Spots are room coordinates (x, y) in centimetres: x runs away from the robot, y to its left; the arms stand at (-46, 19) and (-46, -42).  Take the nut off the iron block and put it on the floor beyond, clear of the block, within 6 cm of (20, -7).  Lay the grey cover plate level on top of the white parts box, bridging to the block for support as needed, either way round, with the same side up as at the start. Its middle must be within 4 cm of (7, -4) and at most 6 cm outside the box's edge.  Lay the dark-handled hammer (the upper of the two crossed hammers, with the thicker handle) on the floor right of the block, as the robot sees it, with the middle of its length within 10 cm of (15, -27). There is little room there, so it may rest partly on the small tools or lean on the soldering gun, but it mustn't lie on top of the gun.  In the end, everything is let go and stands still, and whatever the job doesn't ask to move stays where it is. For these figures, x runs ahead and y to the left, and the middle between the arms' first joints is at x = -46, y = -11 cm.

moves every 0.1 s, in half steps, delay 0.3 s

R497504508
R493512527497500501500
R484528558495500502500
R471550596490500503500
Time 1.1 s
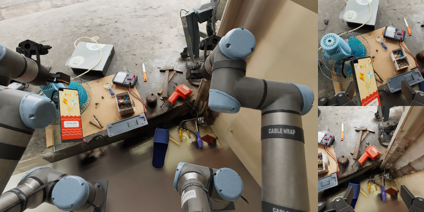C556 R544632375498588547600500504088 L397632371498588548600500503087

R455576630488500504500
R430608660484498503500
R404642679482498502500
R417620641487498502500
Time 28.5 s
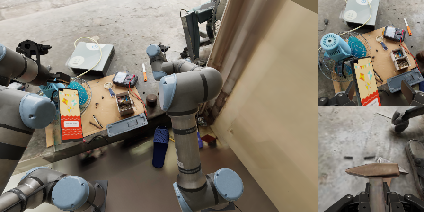C556 R513715481527585546596476488029 L397632371498588548600500503087

R487522459500488500490
R474534415500478500490
R465540376500470500490
R461538357502466501490
R467534368502470501490
R476522403502478501490
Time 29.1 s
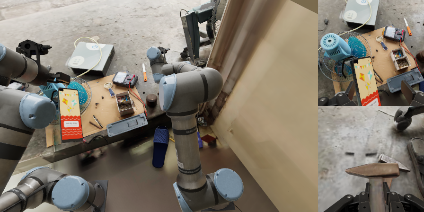C556 R511719475524584548597476493029 L397632371498588548600500503087

R486512438500486500490
R491506465500492500490
R496502482
R497500490
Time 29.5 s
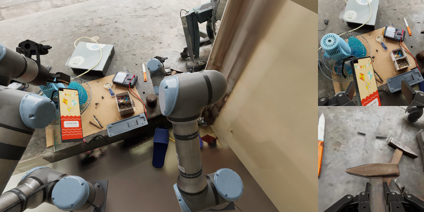C556 R508722461518584551597476504029 L397632371498588548600500503087

R498500495
hold
hold
hold
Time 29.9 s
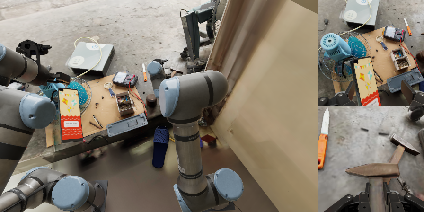C556 R507723459518584551597476506029 L397632371498588548600500503087

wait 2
R499512502
R499524502
R499526502
R501528503
R502524501
R502518501
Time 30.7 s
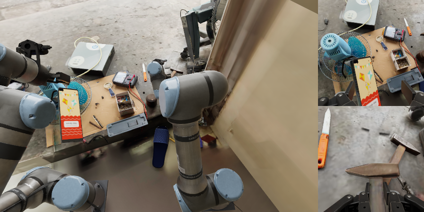C556 R507724459517584551597476506029 L397632371498588548600500503087

R502516501
R503512499499500502519
R501510498499500502519
R503508499499500502519
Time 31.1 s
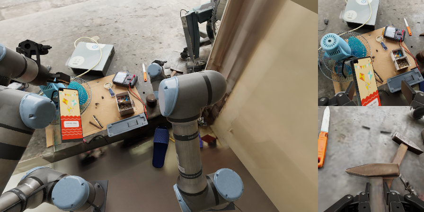C556 R507726459517584551597476506029 L397632371498588548600500503087

R503506499497500501519
R502506501498500499519
R503506499
R501506498
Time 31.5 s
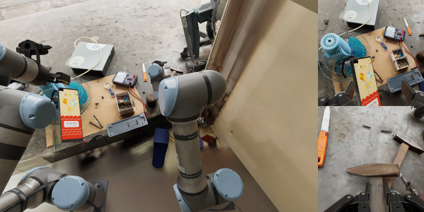C556 R507726459517584551597477506046 L397632371498588548600500503087

hold
hold
hold
hold
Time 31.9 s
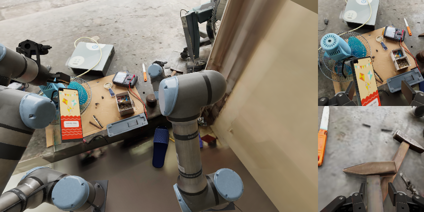C556 R507727459517585550597477507048 L397632371498588548600500503087

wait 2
R489460494
R481422487
R475382474499510508500
R472352465497522514500
R471338456497532520488
R469332449496538524488
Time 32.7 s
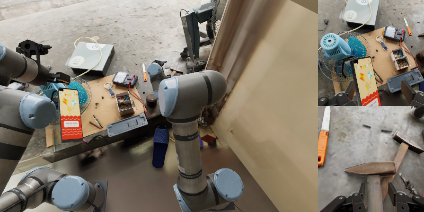C556 R506722458517585550597477506048 L397632371498588548600500503087

R476370460495530520488
R483410471497522514490
R491446482497512508495
R494472492499506504500
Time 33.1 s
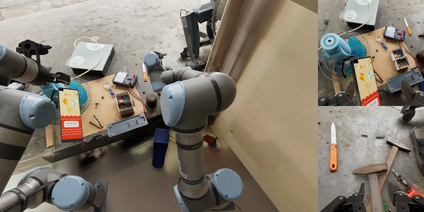C556 R502704453517587547599484494041 L397632371498588548600500503087

R498484495
R499492497
R498494499
hold
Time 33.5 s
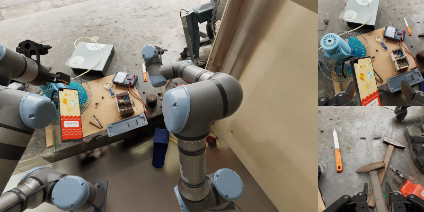C556 R501698451516588545599487489036 L397632371498588548600500503087

hold
hold
hold
hold
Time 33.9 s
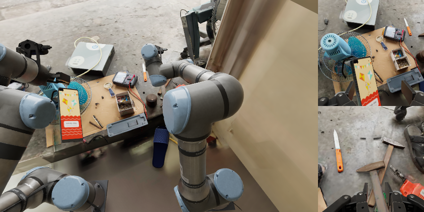C556 R501697451516588545599488489036 L397632371498588548600500503087

R499504497
R491508490501504503500
R478514478502508507500
R462522462500514513500
R447528446500520519500
R431534430500526523500
R420540413498532529500
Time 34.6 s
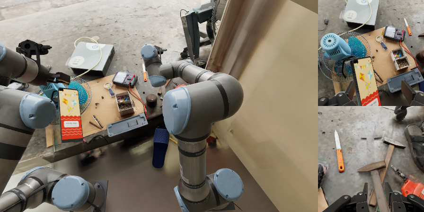C556 R499698450515588545599489487036 L397632371498588548600500503087

R411546397498538531500
R403550384496542535500
R399554370496546537500
R397556358493550538500
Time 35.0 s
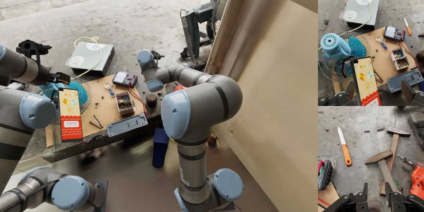C556 R491702441511589544597500476036 L397632371498588548600500503087

R398558348491552539500
R401560341489556538500
R407560334489556538500
R413560330487558538500
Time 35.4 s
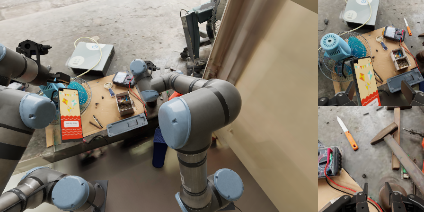C556 R478708426505591540590514458036 L397632371498588548600500503087

R422558329486558535500
R430556330484556533500
R439552335483554530500
R447548340484552528500
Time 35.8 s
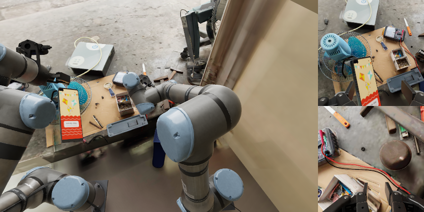C556 R467715406499594535574524437036 L397632371498588548600500503087

R456544351485550524500
R465540363484546522500
R472536378485540518500
R479530395487534514500
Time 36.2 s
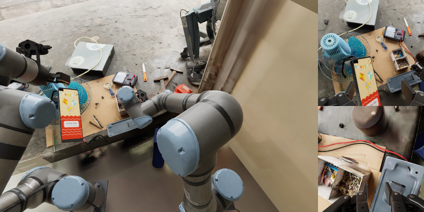C556 R459721386494595530554528421036 L397632371498588548600500503087

R485524416490528511500
R489518439493520508500
R495512460496514505500
R498508476497508503500
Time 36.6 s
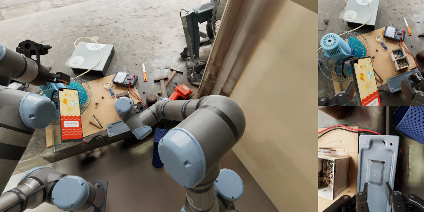C556 R456725372492596525539527412036 L397632371498588548600500503087

R500504487
R501502492
R501502496
R503502497
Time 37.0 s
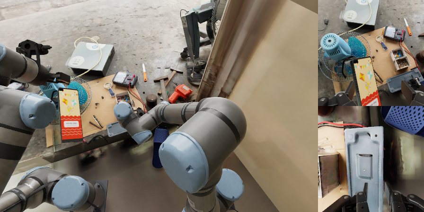C556 R455726368491597524533526409036 L397632371498588548600500503087

R503502497
hold
hold
hold
hold
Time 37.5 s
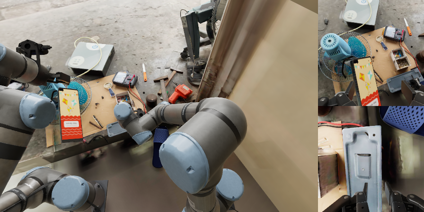C556 R455726367491597524533526409036 L397632371498588548600500503087

hold
R501508496501498498494
R505518491503496499494
R505528493503496499494
R501538496
R500536500
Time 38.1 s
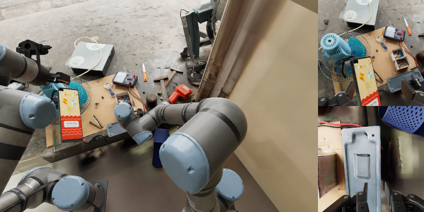C556 R455727367491597524533525409036 L397632371498588548600500503087

R499532504
R499526504
R499518504
R499514502
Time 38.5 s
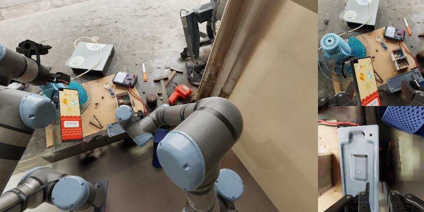C556 R456730367491597525534526410030 L397632371498588548600500503087

R499508502500500500471
R499506502500500500471
R499504502500500500471
hold
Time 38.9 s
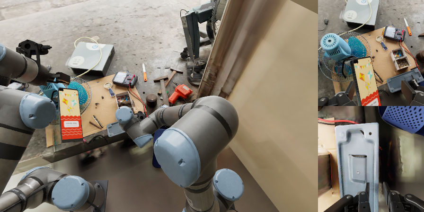C556 R455732367491597525534526410030 L397632371498588548600500503087

R500502500500500500481
R500502500500500500492
R500502500498500499493
R500502500498500499493
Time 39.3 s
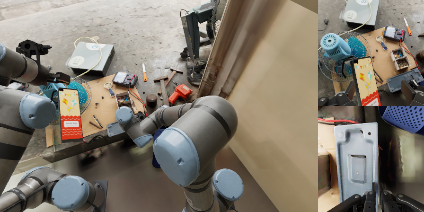C556 R455733367491596525534526410008 L397632371498588548600500503087

hold
hold
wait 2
R495466513509500503493
R490430530519500507493
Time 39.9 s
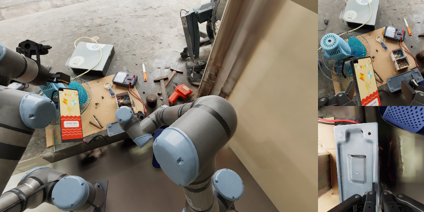C556 R455733367491597524534526410008 L397632371498588548600500503087

R488386534523500508493
R487350531523500508493
R490372522517500506493
R494406513511500504493
R495442507508500503493
R497468503
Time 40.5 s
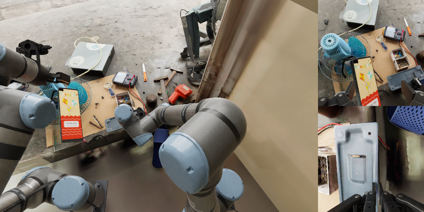C556 R454720371488594532533534412008 L397632371498588548600500503087

R497482501
R497488501
R497492501
R497496501
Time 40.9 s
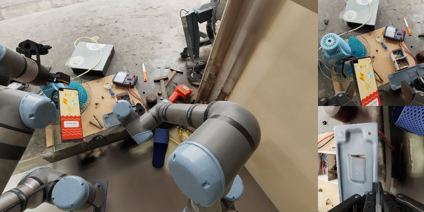C556 R454714372488593535533537413008 L397632371498588548600500503087

hold
hold
hold
hold
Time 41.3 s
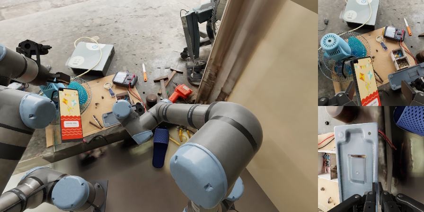C556 R454712372487593536533538413008 L397632371498588548600500503087

R512504538500504500493
R542506624499512502493
R577508706501522503493
R572508690501520503493
R578508684502520501493
R557506623502514501493
R538504579500508500493
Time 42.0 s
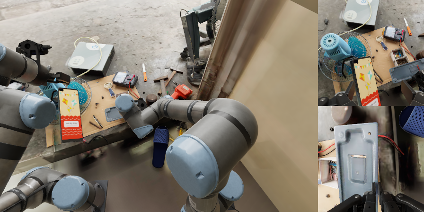C556 R458713387489592537528538412008 L397632371498588548600500503087

R523504544
R512502521
R505502510
R503502503
